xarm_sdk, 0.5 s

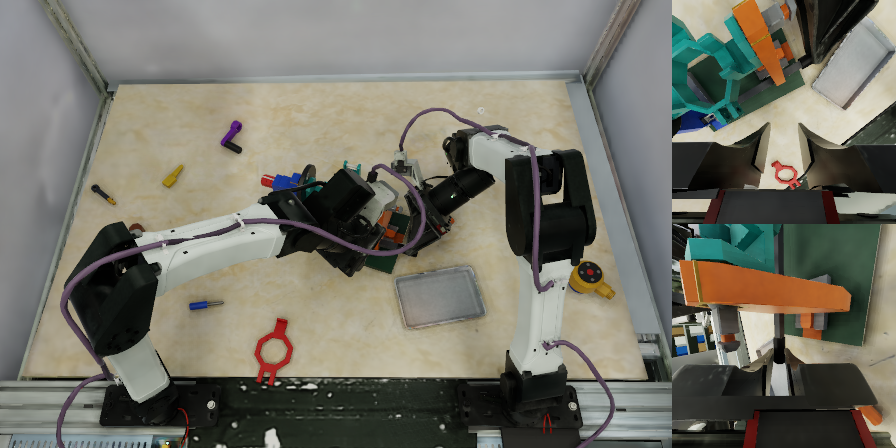R 285 -136 53, -31 77 -55, 67 -23 -70, 18. L 244 -27 97, 33 -42 -85, -72 -69 6, 43. Camera -167 -35 953, 49 4 -87, 1 -100 -4
right.set_servo_cartesian([284.7, -136.0, 52.9, -128.2, -26.3, 41.4])
right.set_gripper_position(174)
left.set_servo_cartesian([244.3, -27.4, 97.4, 176.0, -31.9, -44.4])
left.set_gripper_position(429)

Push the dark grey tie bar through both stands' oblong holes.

right.set_servo_cartesian([284.4, -135.9, 53.4, -128.1, -26.3, 41.3])
right.set_gripper_position(279)
left.set_servo_cartesian([244.4, -27.6, 97.4, 176.0, -31.9, -44.3])
left.set_gripper_position(432)
